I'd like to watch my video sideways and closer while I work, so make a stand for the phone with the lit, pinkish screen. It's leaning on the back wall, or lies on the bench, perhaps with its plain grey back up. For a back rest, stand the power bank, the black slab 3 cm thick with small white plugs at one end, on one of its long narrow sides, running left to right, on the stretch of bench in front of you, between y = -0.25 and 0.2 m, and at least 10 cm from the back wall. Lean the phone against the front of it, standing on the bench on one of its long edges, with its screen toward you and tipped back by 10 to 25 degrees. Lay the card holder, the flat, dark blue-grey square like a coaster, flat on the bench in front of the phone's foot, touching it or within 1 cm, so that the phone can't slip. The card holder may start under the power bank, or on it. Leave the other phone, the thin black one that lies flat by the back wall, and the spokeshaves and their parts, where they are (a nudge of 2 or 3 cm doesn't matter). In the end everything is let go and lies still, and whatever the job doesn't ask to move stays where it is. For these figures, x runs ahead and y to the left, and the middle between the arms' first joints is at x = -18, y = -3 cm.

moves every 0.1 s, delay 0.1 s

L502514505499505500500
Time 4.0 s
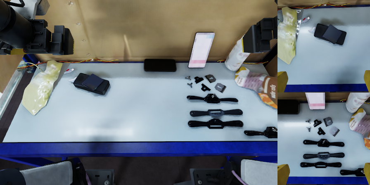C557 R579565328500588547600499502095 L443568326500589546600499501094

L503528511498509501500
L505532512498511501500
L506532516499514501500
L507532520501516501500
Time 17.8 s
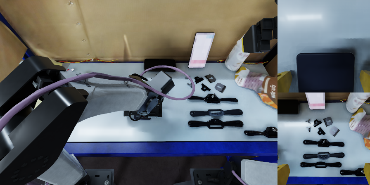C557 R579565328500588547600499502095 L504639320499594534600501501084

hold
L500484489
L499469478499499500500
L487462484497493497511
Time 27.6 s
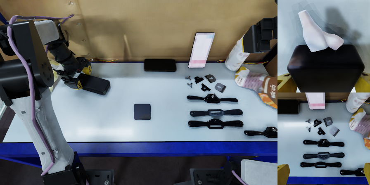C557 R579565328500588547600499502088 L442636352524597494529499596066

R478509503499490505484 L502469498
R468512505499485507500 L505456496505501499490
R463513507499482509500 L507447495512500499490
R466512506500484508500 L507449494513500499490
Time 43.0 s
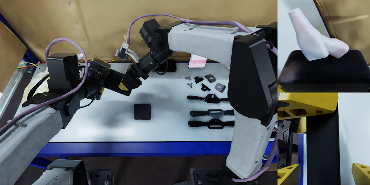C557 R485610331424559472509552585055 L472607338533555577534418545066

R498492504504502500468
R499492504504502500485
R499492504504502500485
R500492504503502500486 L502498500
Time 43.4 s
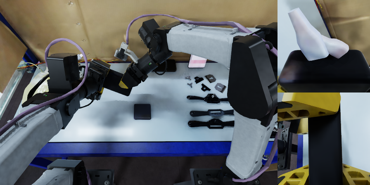C557 R484610332424559473508550586029 L471607338532556577534418546066

R500492503 L502499500
R500494503
R499496503 L501502499
R499497502 L500503499
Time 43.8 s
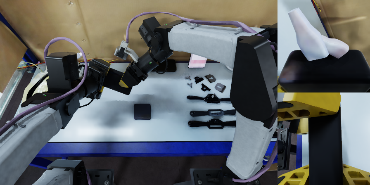C557 R485609332424560475509548587029 L471606338532554577534417544066

R499497502 L500504499
R499497502 L500504499
R499497502 L501504499
R499498502 L501504499
R499498502 L500504499
R499498502 L500504499
R499498501 L500504499
R499498501 L501504499
R498498501 L501504498
R499498501 L500503498
R499498500 L500503498
R499498501 L500503498499501501530
R499498500 L500503498499501501530
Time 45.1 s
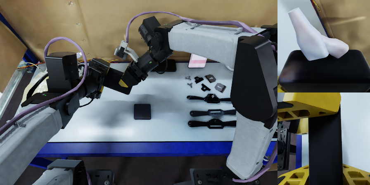C557 R485609332424560475511549587029 L472606338533554578534417544070

R498497500 L500504498499500500521
R498496499504496503490 L498507497497498500500
R498496499504496504490 L497507497497498500500
R498496499504496504490 L497507497497498500500
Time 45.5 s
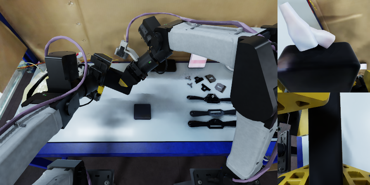C557 R485609332425561476515551585029 L472605339534552578535416541094

R498497499504496503490 L492499485497498500500
R499497498503497503490 L487491474497498500500
R499497498501498502490 L487490473497498500500
R499497499 L485490471499501506500
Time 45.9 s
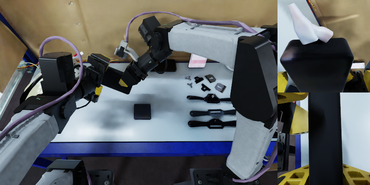C557 R485609333424561476512548587029 L470601335533551579534415540094

R499497498 L485491470500503511500
R506501501503498498490 L486491478504505516500
R512505504508496495490 L489490487507507519500
R518510507512495491490 L491496495508508521500
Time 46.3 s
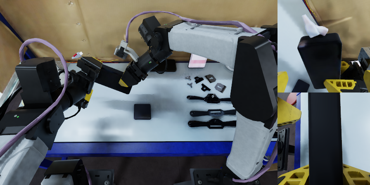C557 R485609332424561476509546588029 L466596328529549582543417535094

R524514510515495488490 L490498499508507522500
R529518514517496485490 L488496501510506523500
R532519514518496484490 L488495501512505524500
R533519514519496483490 L487495502512505524500
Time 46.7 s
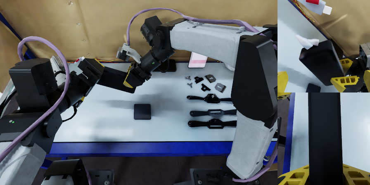C557 R490612335431569481505532595029 L464594327526547585563426521094

R533518512519495482490 L486496502513505524500
R535519511519495482490 L486497503512504524500
R535521510518496482490 L488498503512504522500
R530519507513498484490 L491499503508503517500
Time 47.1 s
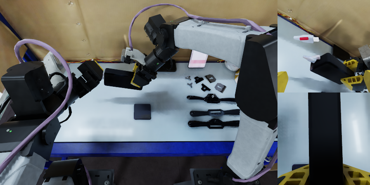C557 R495615338438578489501516599029 L461592327522541589577437510094

R524520507510500487490 L493501503505502511500
R518519507508501490490 L495501503503500506500
R516520506506501491490 L496503502501500503500
R515518506505502492490 L496504501
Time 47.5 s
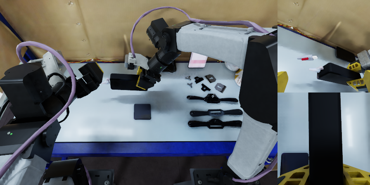C557 R499619339444583493498507600029 L460591327521538590584445504094

R514516506505502493490 L496504501
R514517505504503493490 L497504501
R515517505504503492490 L499503501
R515516505504503492490 L499502501
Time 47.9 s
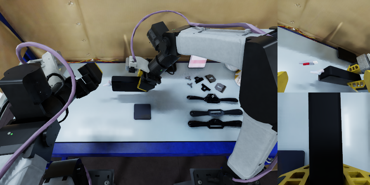C557 R500622339445583495497504600029 L459591327519538590584446504094

R514514505503503493490
R513512504502503493490
R513510503501504493490
R512510503501504493490
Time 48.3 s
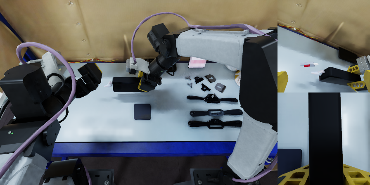C557 R501624340445584497496501600029 L459592328519538590584447505094

R512510502501504493490
R512509502500504493490
R511508502500504494490
R508505501500503495490
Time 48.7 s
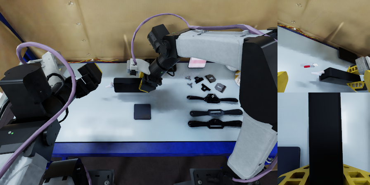C557 R502625340448585498497500600029 L459592328519538590584447505094

R506504500499502497490
R503502499
hold
hold
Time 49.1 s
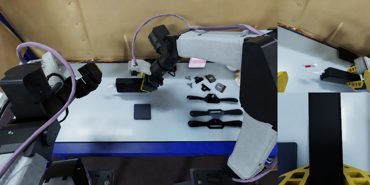C557 R504626341451587500499500600029 L459592328519538590584446505094

hold
hold
hold
hold
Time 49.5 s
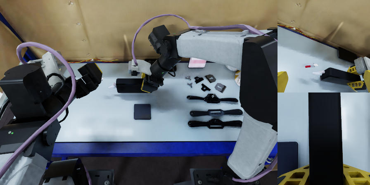C557 R504626341451587499499501600029 L459592328519538590584446505094

hold
R498501497
R497502495
R497506495
R496508497
R496504500
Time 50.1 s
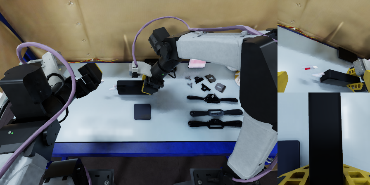C557 R505628339452588498500503600029 L459592328519538590584446505094

R495504502503499502490
R496506502503499501490
R496507501
R496508501
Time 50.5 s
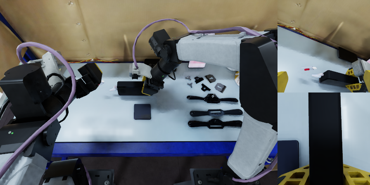C557 R505629339451587498500502600029 L459592328519538590584446505094

R496510502
R496509501
R496508501
R496508500
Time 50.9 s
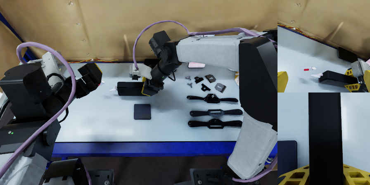C557 R504630340451587499500501600029 L459592328519538590584446505094

R496507501
R497507500
R497507500
R497507499
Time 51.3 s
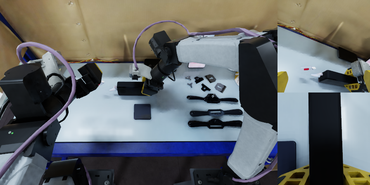C557 R504630340450587500500500600029 L459592328519538590584446505094

R498506499
R499506499
R500506499
R501504499
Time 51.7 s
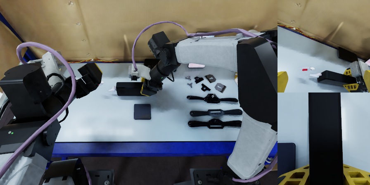C557 R503631340450587500500500600029 L459592328519538590584446505094

R501502499
R501502499
R501502499
R501502499
R501502499
R501502499
R501502500
R501502500
R501502499
R501502499
R501502500499500500540
R501502500499500500540
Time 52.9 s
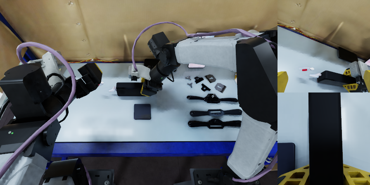C557 R503631340450587500500500600035 L459592328519538590584446505094

R501502499499500500529
R502502497
R502502497
R502502497
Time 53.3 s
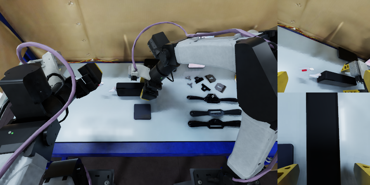C557 R503631340450586501500499600069 L459592328519538590584446505094

R502502497
R502502497
R509488498
R516475498
R518469499
R523457503502501500500 L512501504501499502500
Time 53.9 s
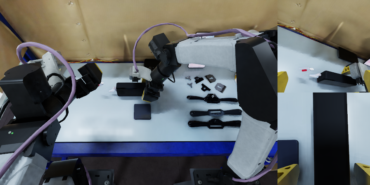C557 R506632338451587497500504600069 L459592328519538590584446505094

R526449504504501501500 L523502508502499504500
R530446502505502501500 L531502512504499505500
R523457500504501501500 L516501511504495504500
R527465497503502500500 L514502514505492504500
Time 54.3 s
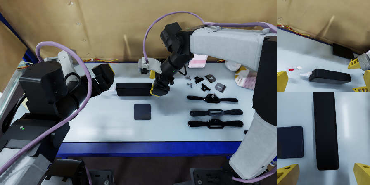C557 R514622339452588499503503600069 L469592329524539589586449499094

R531471496502504500500 L519500516506492505500
R540471495502506499500 L532501518506494506500
R533474496503505499500 L521500515506493505500
R533478492502505499500 L518495516508491504500
